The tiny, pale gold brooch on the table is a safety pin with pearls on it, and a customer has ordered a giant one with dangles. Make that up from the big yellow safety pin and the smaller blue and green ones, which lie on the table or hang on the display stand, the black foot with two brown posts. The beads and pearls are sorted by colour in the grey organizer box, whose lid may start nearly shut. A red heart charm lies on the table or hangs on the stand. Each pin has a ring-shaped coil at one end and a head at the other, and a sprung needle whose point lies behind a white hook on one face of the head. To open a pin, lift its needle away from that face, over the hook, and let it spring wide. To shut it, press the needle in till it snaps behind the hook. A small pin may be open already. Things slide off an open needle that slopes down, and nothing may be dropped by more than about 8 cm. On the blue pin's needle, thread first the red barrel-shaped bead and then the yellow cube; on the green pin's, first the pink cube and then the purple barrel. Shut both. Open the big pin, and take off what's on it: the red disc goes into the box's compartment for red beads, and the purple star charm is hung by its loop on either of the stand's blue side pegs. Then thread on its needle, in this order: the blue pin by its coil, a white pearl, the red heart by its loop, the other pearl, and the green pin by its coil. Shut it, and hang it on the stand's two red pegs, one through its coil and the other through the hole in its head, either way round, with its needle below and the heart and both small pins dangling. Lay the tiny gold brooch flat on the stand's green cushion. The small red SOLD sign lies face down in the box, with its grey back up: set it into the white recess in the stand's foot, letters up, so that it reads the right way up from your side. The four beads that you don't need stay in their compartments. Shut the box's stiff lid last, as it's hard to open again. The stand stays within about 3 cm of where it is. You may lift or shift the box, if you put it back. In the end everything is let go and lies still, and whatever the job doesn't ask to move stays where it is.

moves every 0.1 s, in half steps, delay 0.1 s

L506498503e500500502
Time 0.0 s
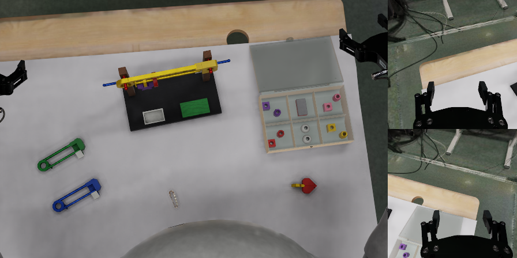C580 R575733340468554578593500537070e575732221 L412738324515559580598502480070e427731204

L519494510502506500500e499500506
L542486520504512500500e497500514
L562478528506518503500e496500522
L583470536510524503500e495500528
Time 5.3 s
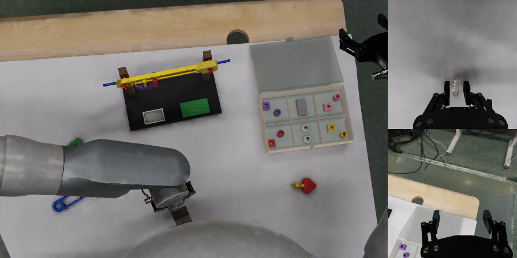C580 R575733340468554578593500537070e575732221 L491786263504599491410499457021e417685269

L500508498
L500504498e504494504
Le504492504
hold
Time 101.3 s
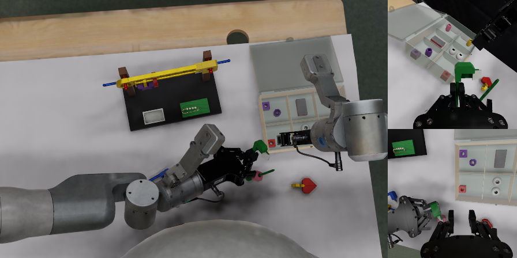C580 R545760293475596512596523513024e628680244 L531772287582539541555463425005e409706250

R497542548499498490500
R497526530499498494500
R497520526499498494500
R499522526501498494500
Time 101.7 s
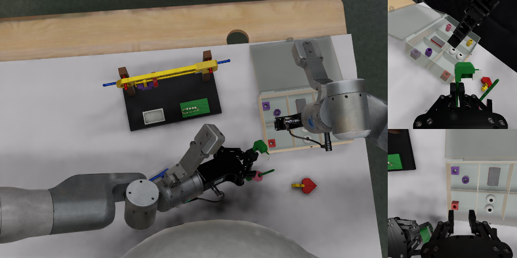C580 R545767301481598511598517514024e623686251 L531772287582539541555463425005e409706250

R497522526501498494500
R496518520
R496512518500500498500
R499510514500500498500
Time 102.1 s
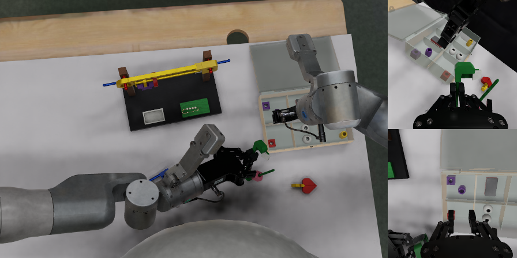C580 R545771305485598510598514514024e619689254 L531772287582539541555463425005e409706250

R499508514
R499508512500498496500
R497508512
R497508512
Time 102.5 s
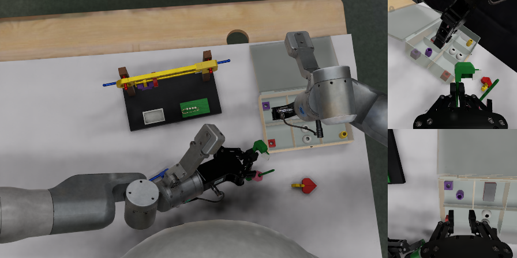C580 R545773307487599510598512514024e618690256 L531772287582539541555463425005e409706250

R499504510
R497500506e495494512
R496498504e497492510
R499498506
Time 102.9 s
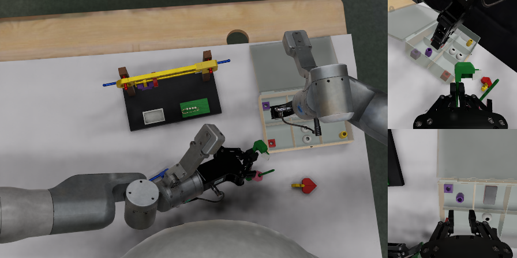C580 R545774307487599510598511515024e617690257 L531772287582539541555463425005e409706250

R500498504
R500498504
R500498504
R500498504
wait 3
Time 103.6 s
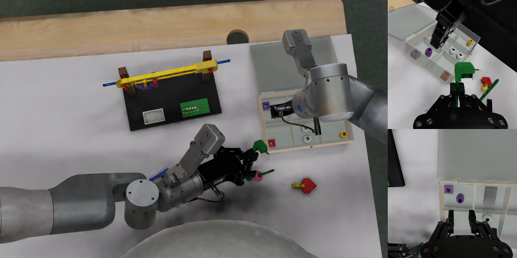C580 R545774308487599510598511515024e617690258 L531772287582539541555463425005e409706250

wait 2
R498514502
R496530504
R496536500
R496532498
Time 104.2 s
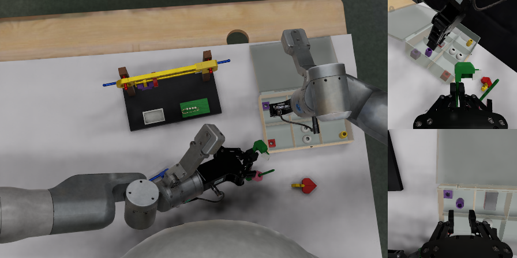C580 R545777309487599511598511515024e616691258 L531772287582539541555463425005e409706250

R496526498
R496522498
R496518498
R498512498
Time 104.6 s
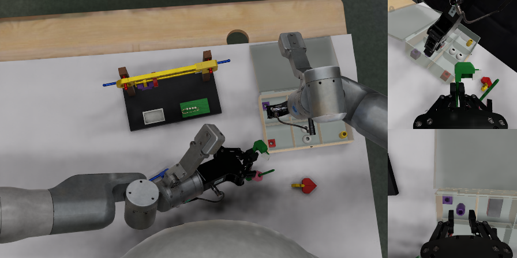C580 R544782309487599510598511515024e614693258 L531772287582539541555463425005e409706250

R498510498
R498510498
R498512498
R498514498
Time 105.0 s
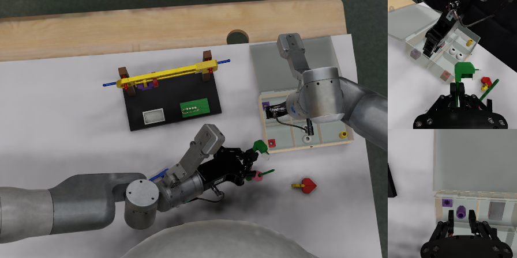C580 R544783309487599510598511515024e614693259 L531772287582539541555463425005e409706250

R498512498498500498492
R498508496498500500492
R498502498500500500479
R502502498500500500483
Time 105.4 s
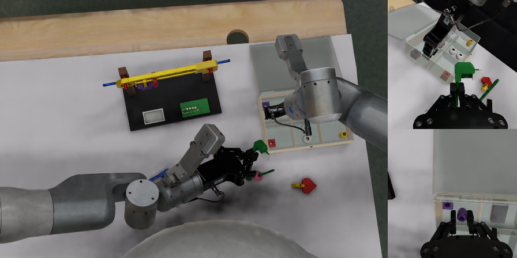C580 R543785309487599510598511515016e613694259 L531772287582539541555463425005e409706250

R502502498500500500486
R502502498500500500486
R502502498500500500486
hold
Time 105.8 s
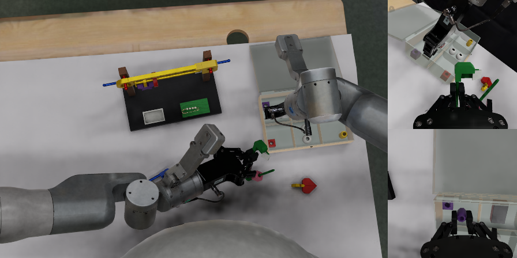C580 R543785309487599510598511515015e613694259 L531772287582539541555463425005e409706250

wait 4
R505472494
R509442493498500502490 L500500502
R506440501
R506438501503500512490
R503432488500500522490
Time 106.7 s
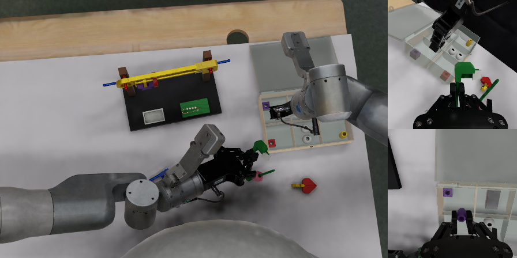C580 R545776307485598509598514515015e617690257 L531772287583539541555463425005e409706250

R509434491500502520490 L500500502502500498496
R501450470498500518490
R491462447496498518490 L500500500
R492472439494498518490
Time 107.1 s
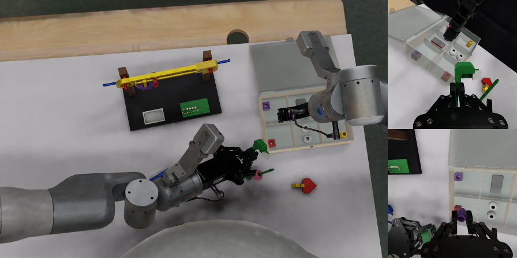C580 R545765302470595507595528514015e624683250 L531772287583538542555463425005e409706250

R490474439494500518490
R492474439494500518490
R492476441494500516490 L500500500
R497486468497500508490
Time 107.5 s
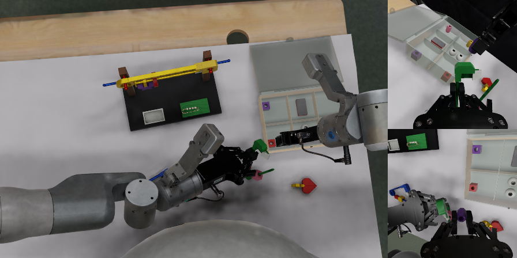C580 R542760289458591503590541513015e630677242 L531772287583538542555463425005e409706250

R497488474497500506490
R493486471497500510490
R495488469497500510490
R496492476497500506490 L498500500500500498496
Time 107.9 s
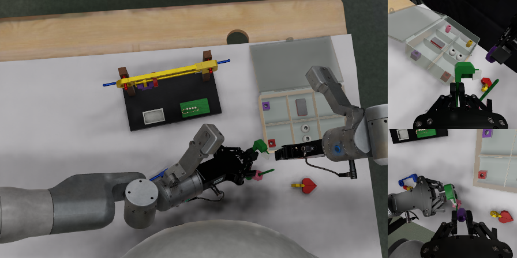C580 R541757283453588501587547512015e632674237 L531772287583538541554463425005e409706250

R496492480
R496494483500500504490
R497494486499500506490
R499498490
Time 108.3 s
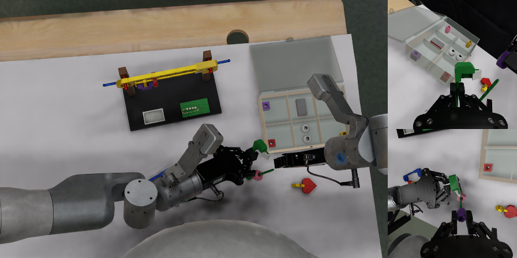C580 R540756279450586500586550512015e633671235 L531771287583537541554462425005e409706250

R497504494 L500500500
R494508495
R490510495 L500500502
R492506495
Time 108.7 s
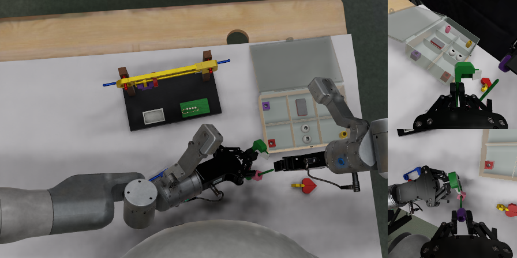C580 R540757278449586500586550512015e633671234 L531772287583537541554463425005e409706250

R496502498
hold
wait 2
R496504498502500502490
R495508493504502504490
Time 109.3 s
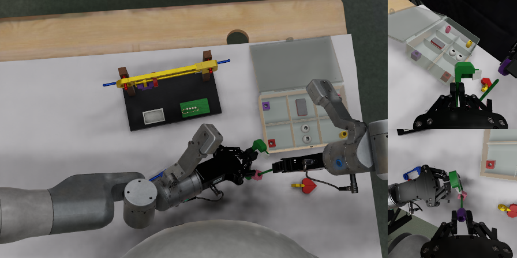C580 R540757278449586500585551512015e633671234 L531772287583537541554463425005e409706250

R495510491
R499510494
R496508498
R496510500
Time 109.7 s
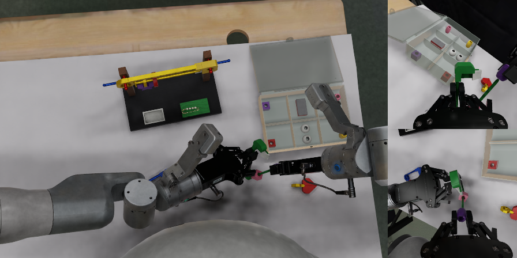C580 R539759277448585502585552512015e633672234 L531772287583537542554463425005e409706250

R494510499
R494510497
R498506498
hold
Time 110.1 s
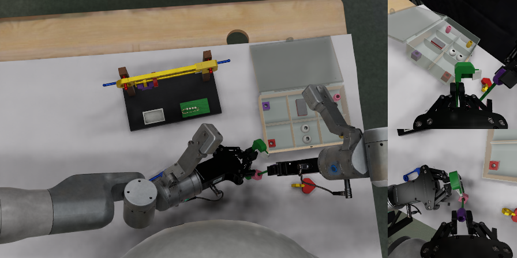C580 R538761276447585502585552512014e633673235 L531772287583537542554463425005e409706250

hold
hold
R494512499
R490520497
R490520497498500498490
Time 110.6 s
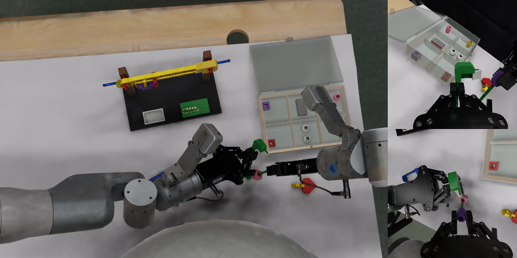C580 R537762276448585502585552512014e633674235 L531772287583537542554463425005e409706250

R494510497
R494508499
R494510499
R494512497
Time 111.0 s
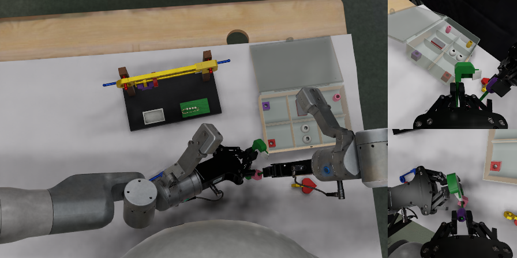C580 R536765276448586501585551512014e632676237 L531772287583537542554463425005e409706250

R494512497
R494512497502500498490
R496510500
R496504498500500500514
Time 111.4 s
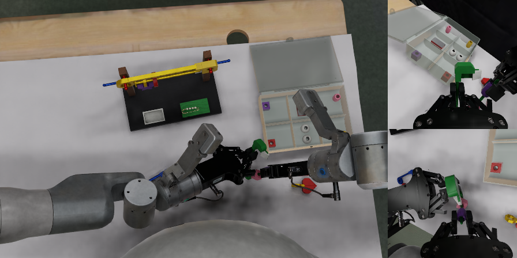C580 R535767276449586502585551512014e631678237 L531772287583537542554463425005e409706250

R498500500500500500508
R500500500500500500506
hold
hold
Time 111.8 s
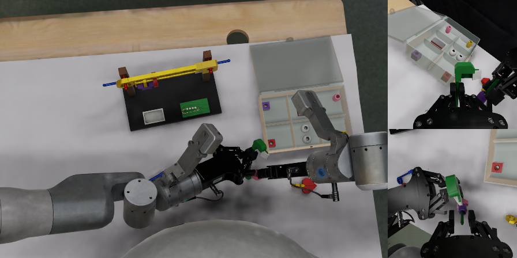C580 R535767276449586502585551512022e631677237 L531772287583537542554463425005e409706250

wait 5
R514474499
R530448499
R536442506
R523468506 L489494527501500510496
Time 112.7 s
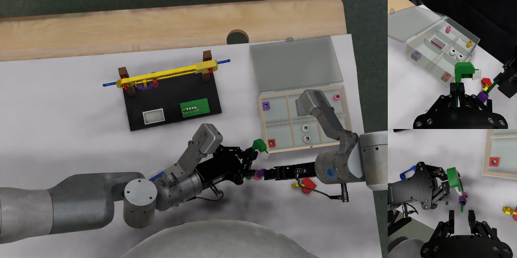C580 R538761275449586501585551512022e633673235 L531772287583537542554463425005e409705250

R514490505 L479486554502502520496
R508498505 L479480554503500514496
R510500505 L480492522500502520496
R512500505 L477510494495508532496
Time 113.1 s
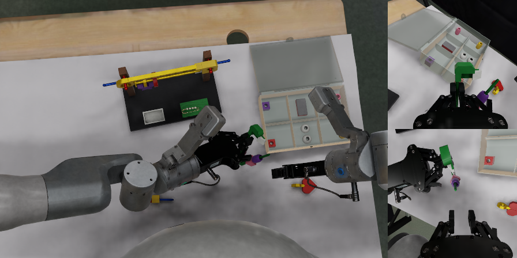C580 R541759275449586502585551512022e634670232 L528770294579546541557469424005e408701254

R514500503 L478508484493512533496
R514500503 L476508482493510533496
R514500503 L476510476493510533496
R514502503 L481510470491512533496
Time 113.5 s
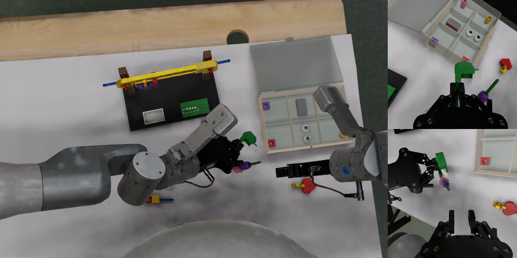C580 R543759276449586502585551512022e634668231 L523773291567567532559478422005e408695258

R514502503 L481512468490512535496
R514502501 L483510468493512533496
R514500501 L485510468491512533496
R514502501 L483512468491512533496
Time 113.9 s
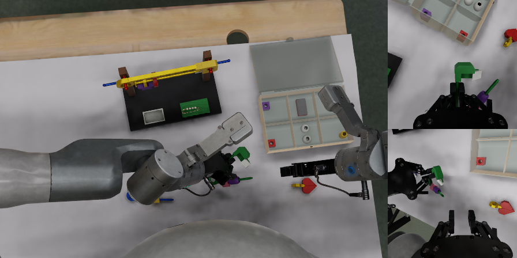C580 R545759276449586502585551512022e634667230 L518776283550584521556487418005e412691264

R514502501 L485510472493512531496
R514502501 L483512470491512533496
R514502501 L483512470491512533496
R514502501 L485512472493512533496
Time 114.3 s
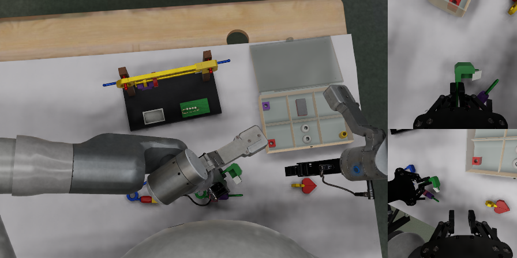C580 R547759276449586502585551512022e635666229 L514779276529595511552494415005e421689269

R514502501 L484516474493512529496
R512502499 L488520477493510525496
R510502499 L488518483496506520496
R508502499 L495518491499504510496
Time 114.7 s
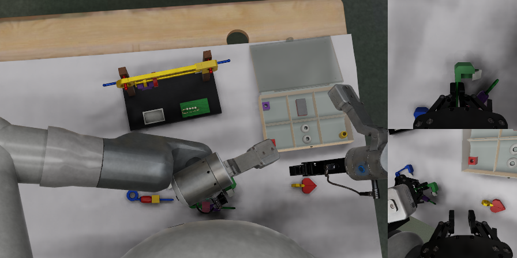C580 R549759276449586502585551512022e635665229 L511782271510599504546499411005e430689273

R508502501 L496520500
R506502501 L496520500e510494505
R506500501 L496518496e510492505
R506500501 L496516502
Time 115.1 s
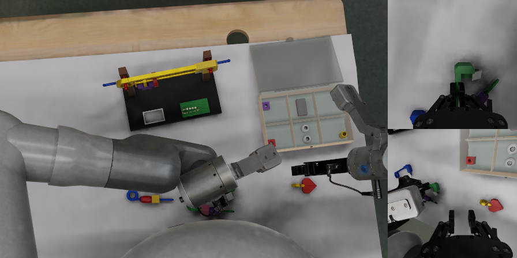C580 R550760277449586502585551512022e635664228 L511785270508600503545500411005e433689274

R506500501 L496512502
R508502501 L496508500498500502514
R512502501 L498506498498500502508
R510502501 L498504500500500500505
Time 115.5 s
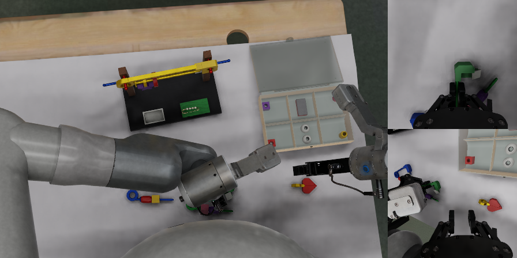C580 R551760277449586502585551512022e635664228 L510787270507600503545500411009e434689274

R504500500 L498502498
L496504498
L496504498
L496504500
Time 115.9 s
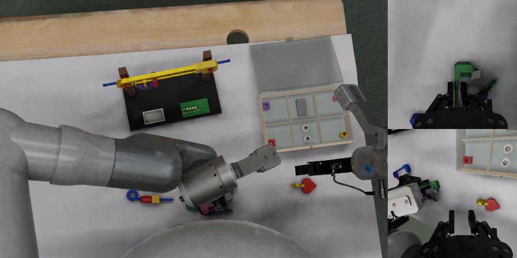C580 R552760277449586502585551512022e635664228 L510787270507600503545500410012e434689274

L496504500
L496504500
L496504500
L496504500
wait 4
L496462504500500498511
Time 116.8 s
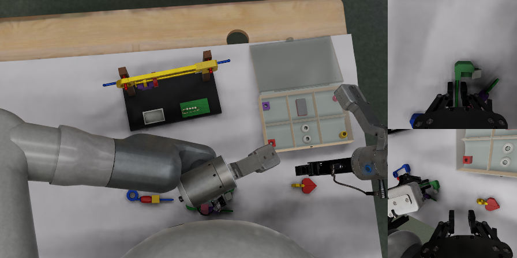C580 R552760277449586502585551512022e635664228 L510787270507600503545500411012e433688274

L491424505502502496511
L482406542510510485508
L469412567513516475500e409424489
L456418582515514473500e398418476
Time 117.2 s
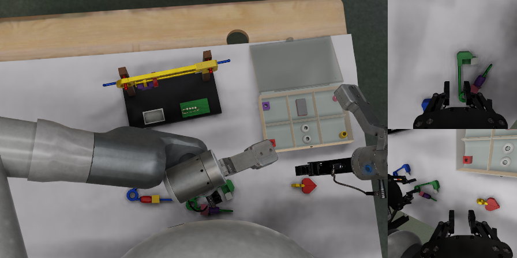C580 R552760277449586502585551512022e635664228 L508774273515599505540498408022e425681274

L454418582517516474500
L454420582515514475500
L454422582513512475500
L453426586513512475500
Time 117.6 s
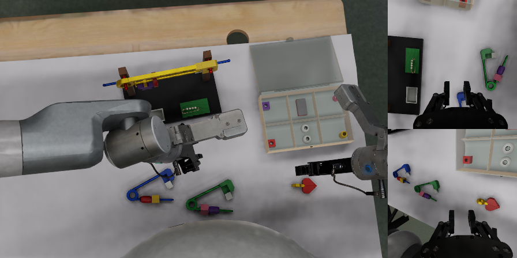C580 R552760277449586502585551512022e635664228 L500758289536593511528500404022e406667267

L449430587512510477500
L454444582510506483500
L461458572505502486500
L468468561503502490500
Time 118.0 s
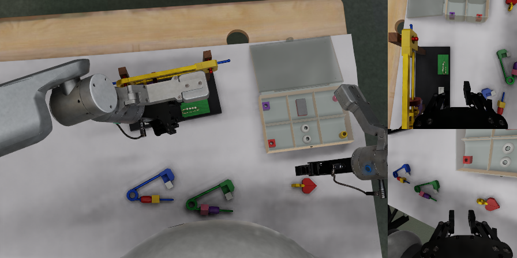C580 R552760277449586502585551512022e635664228 L492746304551585513520502402022e396658258

L478480542503500494500
L483484534500500496500
L485486533500500496500
L484486537502500496500
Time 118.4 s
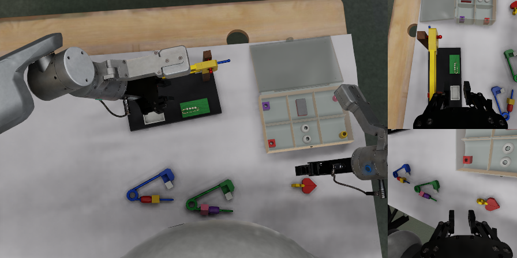C580 R552760277449586502585551512022e635664228 L488742312555583512520502402022e395657257

L489490525
L490492521500500498500
L492492517
L494492516500500498500
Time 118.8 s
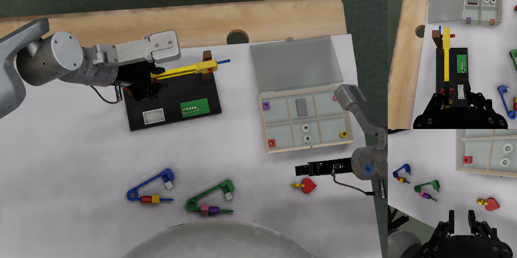C580 R552760277449586502585551512022e635664228 L485740317557581512519501402022e395656257

L497494514
L497494514
L497494512500500498500
L497494510
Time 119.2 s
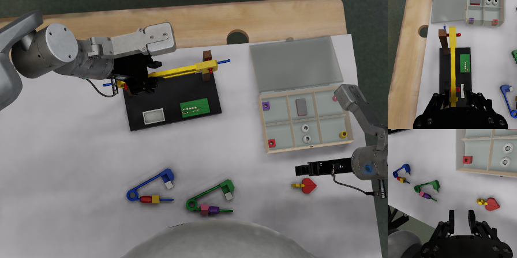C580 R552760277449586502585551512022e635664228 L484740319558581512519501402022e396656257

L497496508
L500496504
L502496502
L502496500
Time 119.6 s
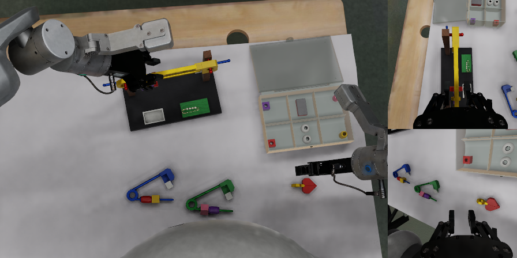C580 R552760277449586502585551512022e635664228 L483739320558581512520501402022e396656258

L502496500
L504496500
L502498500
L502498500
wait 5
L512508503
L522520504500498502500
L524528502
L520526502
L516522502
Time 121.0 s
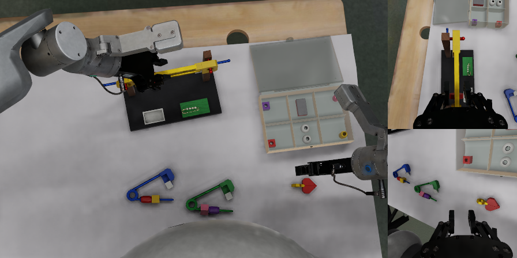C580 R552760277449586502585551512022e635664228 L487743321557581513520501402022e398658260

L514516501
L510512501
L508510503
L506510501
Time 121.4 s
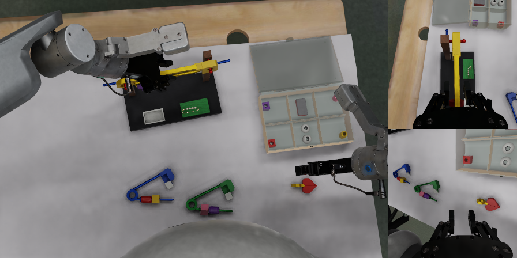C580 R552760277449586502585551512022e635664228 L489746322557581513520501402022e400659262

L508510501
L508510501
L506508501500500500494
L506506501500500500494
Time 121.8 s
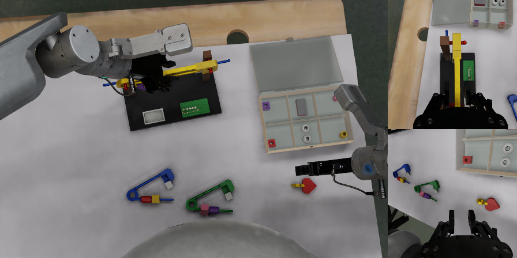C580 R552760277449586502585551512022e635664228 L490747322557581513520501402021e401660263

L504504500500500498480
L502502500500500498483
L498502500498500500492
L498502502498500500493
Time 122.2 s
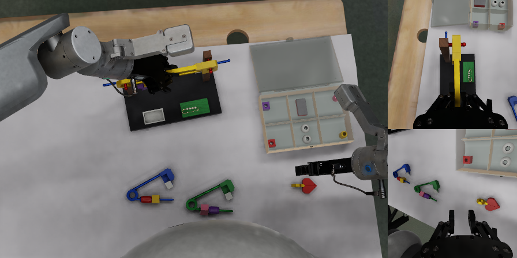C580 R552760277449586502585551512022e635664228 L491748322557581513520501402008e401661263

L498502502500498500493
L498502502500498500493
hold
hold
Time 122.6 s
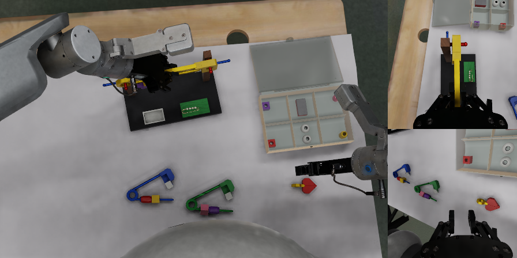C580 R552760277449586502585551512022e635663228 L491748322557581513520502402008e401661263

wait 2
R479492508503508510492 L501498488
R458482516506514521492 L504494478
R451480511508518523495 L508494465
R449480511508518523500 L511494455
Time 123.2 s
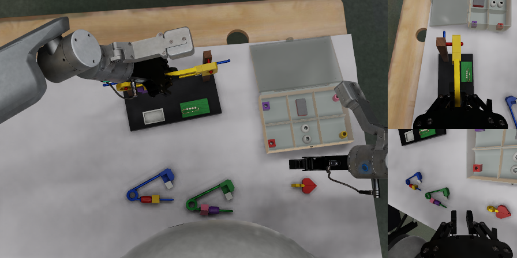C580 R547757280441580510581558509015e635663227 L491748319557581513521501402008e400660262

R451480507506516523500 L514488441494500495493
R453482509506516523500 L516482435491496491493
R466488503503510514500 L513484455495496491493
R464488502502510516500 L513486471487496485493
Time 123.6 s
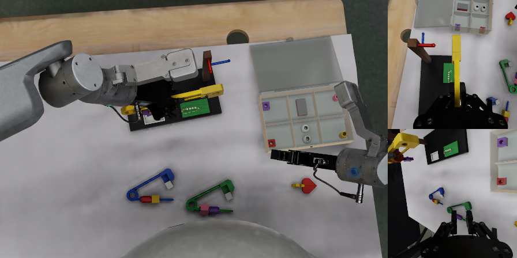C580 R537752283432570521572569503015e635664227 L494746308560579510522496403008e396661258

R453482511506516523500 L516486478478492478493
R445480511508518525500 L514488481474488475493
R445480509508518525500 L514488483473488473493
R445480509506516525500 L512490483473488473493
